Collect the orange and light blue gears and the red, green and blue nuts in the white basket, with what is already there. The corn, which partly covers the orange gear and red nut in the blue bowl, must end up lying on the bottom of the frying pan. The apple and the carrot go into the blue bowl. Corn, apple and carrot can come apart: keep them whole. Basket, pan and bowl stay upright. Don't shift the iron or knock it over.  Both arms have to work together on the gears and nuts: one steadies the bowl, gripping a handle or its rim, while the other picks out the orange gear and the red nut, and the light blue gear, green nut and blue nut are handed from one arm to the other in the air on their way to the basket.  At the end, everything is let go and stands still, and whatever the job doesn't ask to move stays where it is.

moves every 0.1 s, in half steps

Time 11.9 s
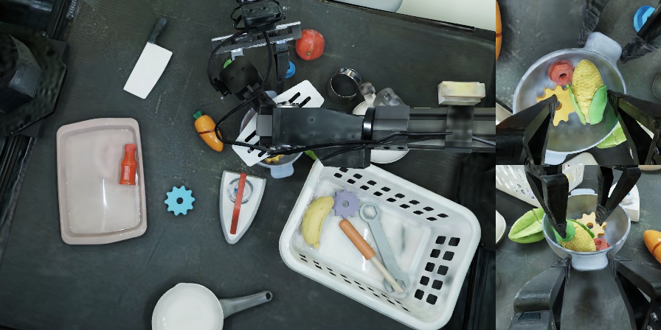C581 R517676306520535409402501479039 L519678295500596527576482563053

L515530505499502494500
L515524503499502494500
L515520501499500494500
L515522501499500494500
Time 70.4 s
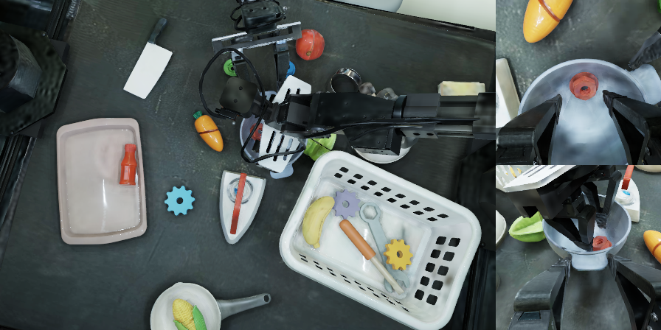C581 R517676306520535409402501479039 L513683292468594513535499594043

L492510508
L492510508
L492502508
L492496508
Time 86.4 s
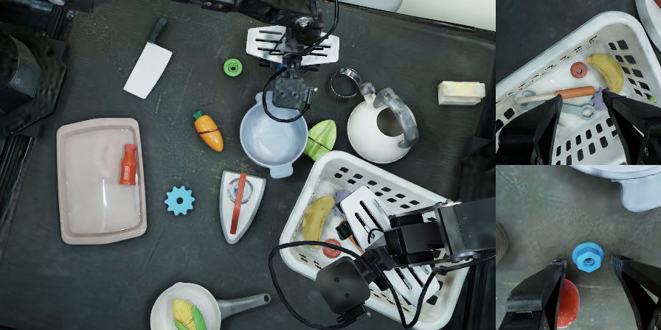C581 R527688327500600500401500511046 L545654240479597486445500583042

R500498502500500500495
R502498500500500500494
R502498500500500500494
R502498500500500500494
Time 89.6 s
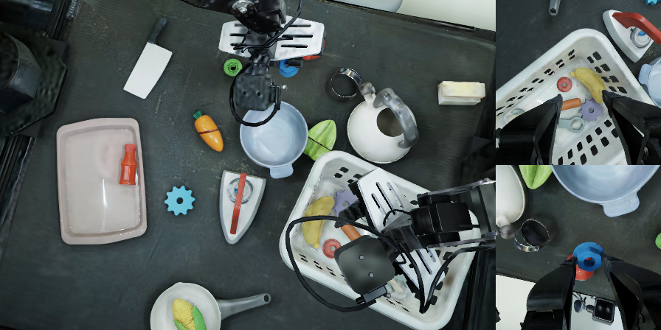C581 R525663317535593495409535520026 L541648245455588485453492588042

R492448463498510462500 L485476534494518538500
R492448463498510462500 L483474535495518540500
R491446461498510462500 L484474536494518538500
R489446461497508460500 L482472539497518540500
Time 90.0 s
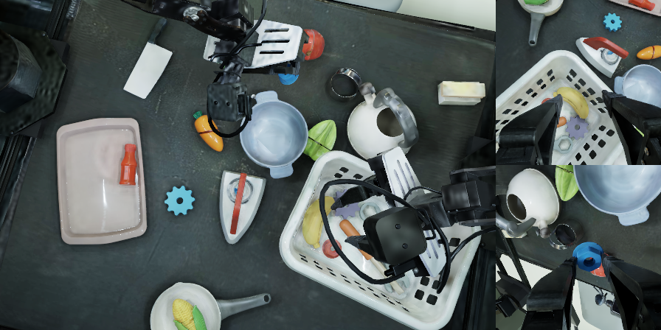C581 R525655311553584491419553524026 L538642250435575487464485592042

R489444459499508457500 L482472539497518540500
R489444459499510457500 L482472539499518539500
R490444457498510455500 L480474539498518537500
R489442459498508455500 L481474541498518537500
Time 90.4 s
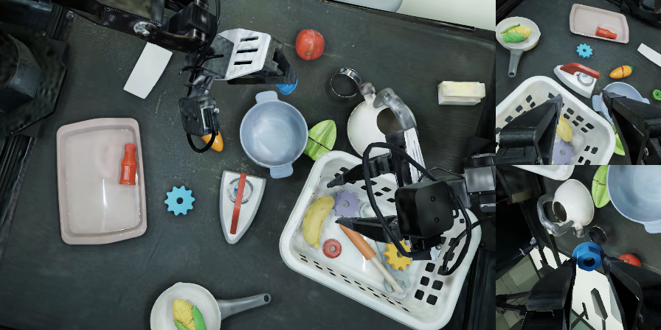C581 R523643302575565486440575529026 L533634258416553495480479596042

R488444457496508456500 L481470543500518537500
R487444458499508457500 L481470543500518535500
R488442457496506456500 L479470544502518534500
R488440457496506456500 L479470544503518534500
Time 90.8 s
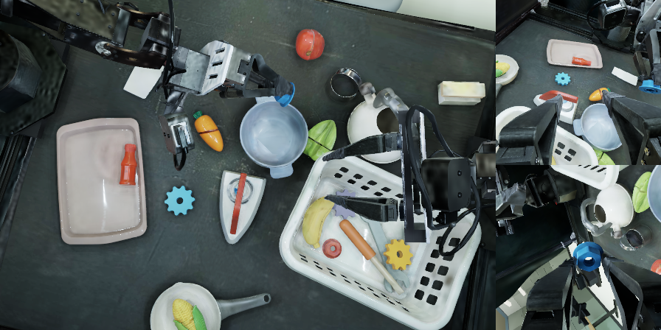C581 R521631294589542481465589530026 L529626265405532504496476597042

R488442456496506456500 L479472544503520534500
R488442456496506456500 L479474546501520533500
R486442454496506456500 L479474546501520531500
R484442454497504458500 L477472546505520530500
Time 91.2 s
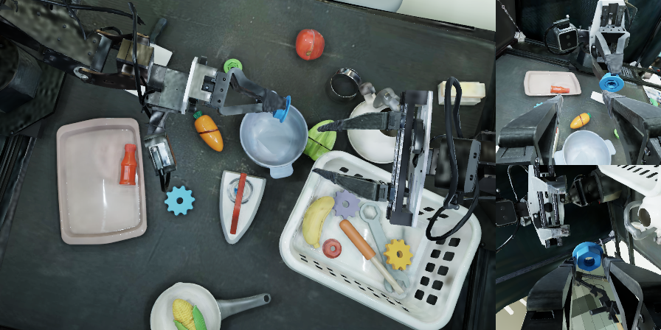C581 R519619286596516476491595528026 L525618273402510515512475596042

R486440454496504456500 L477474546507520529500
R490464472498502472500 L487488532504512520500
R498492490499500488500 L493504516502506508500
R500514502 L497512505
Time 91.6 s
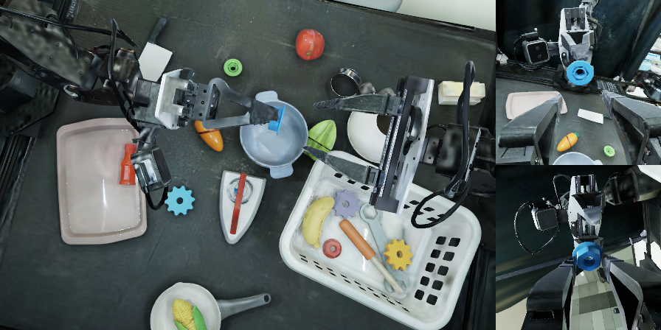C581 R517611281597499474508596526026 L523613278403497522522475594042

R503518503 L498516500
R502518502 L500516498
R503518503 L500516500
R502516502 L500512500
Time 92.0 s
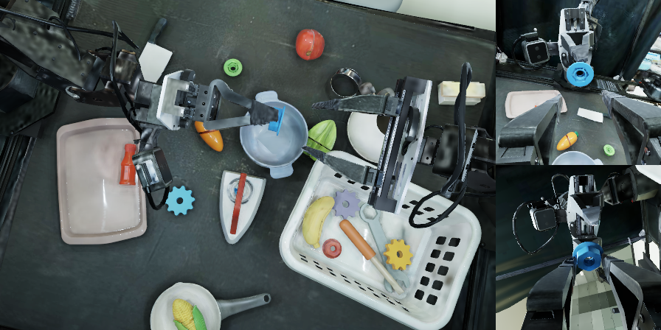C581 R517612281597500474508596527026 L523614278403498522522475594042

R502510502 L500508500
R502502502 L500506500
hold
hold
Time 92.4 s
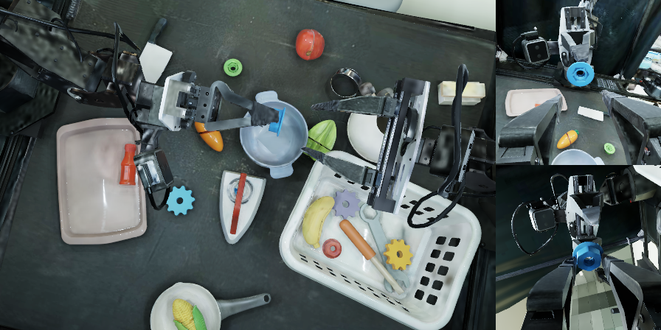C581 R517613281597500474507596527026 L523615278403499522522475594042

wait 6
L497484497
L492466493
L482466494
L474468495
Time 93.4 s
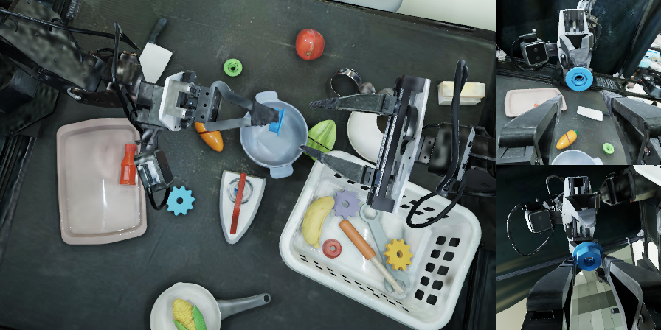C581 R517613281597500474507596527026 L522614278403500523522475594042

L473480500
L476486501
L478484503
L479482505
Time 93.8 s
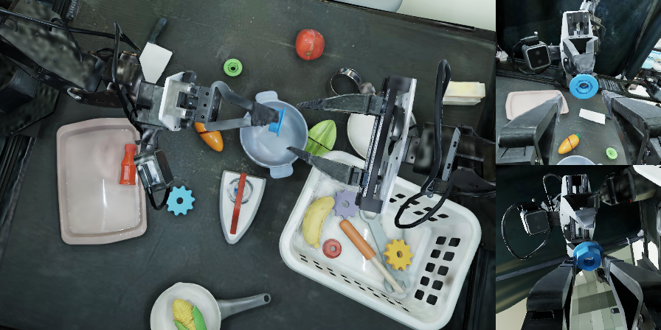C581 R517613281597500474507596527026 L518614277402500522521475594042

L479484505
L481482506
L487484505
L493482506
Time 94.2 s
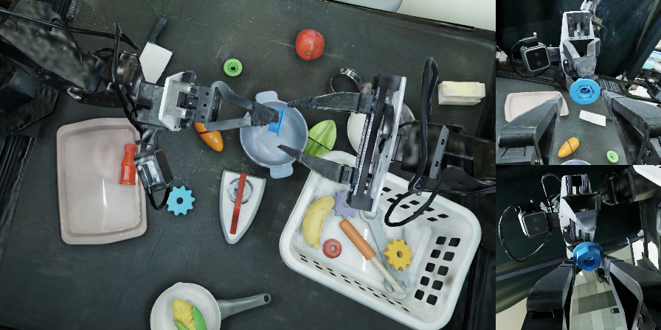C581 R517613281597500474507596527026 L516614278402501522521475594042

L495484503
L497482503
L497482503
L497482503
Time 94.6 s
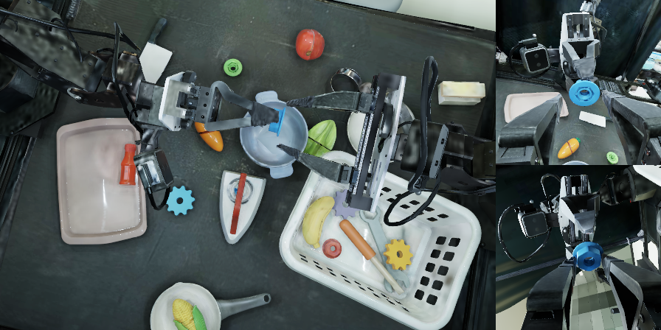C581 R517613281597500474507596527026 L516613278402500522521475594042

L496488501
L498490502
L500494502
hold
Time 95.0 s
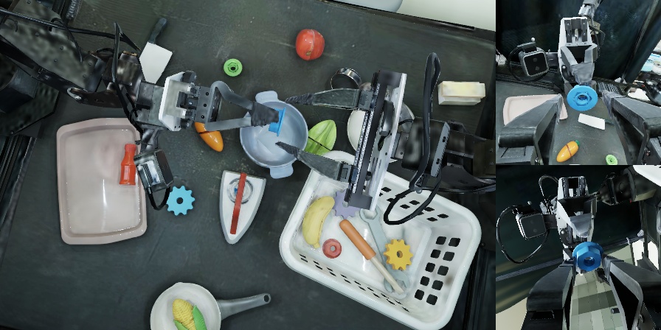C581 R517613281597500474507596527026 L515612278403499522522475594042

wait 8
L500502500500500498495
L500498498500500500495
L500500500500500500494
L500502500500500500494
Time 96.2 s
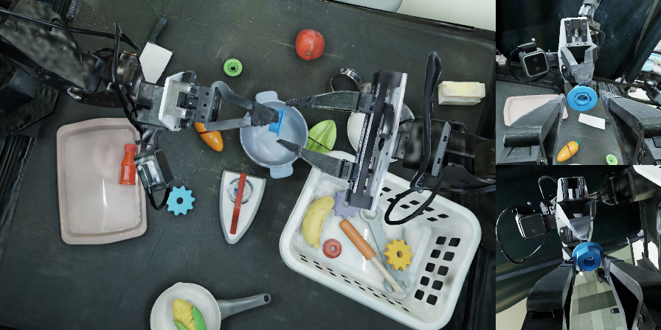C581 R517613281597500474507596527026 L515612278403499522522475594035

L500500500500500500494
L500502500500500500494
L500500500500500500494
L500500500500500500495
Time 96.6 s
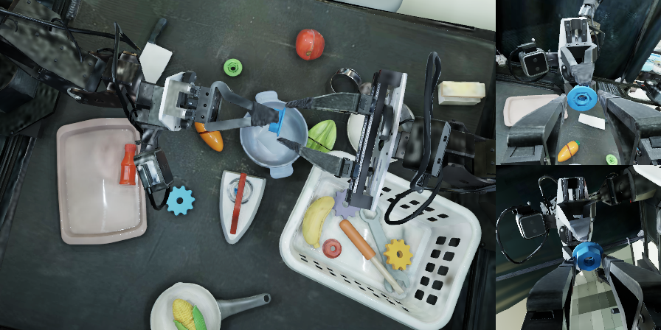C581 R517613281597500474507596527026 L515612278403499522522475594033

L500502498502500500507
hold
hold
hold
hold
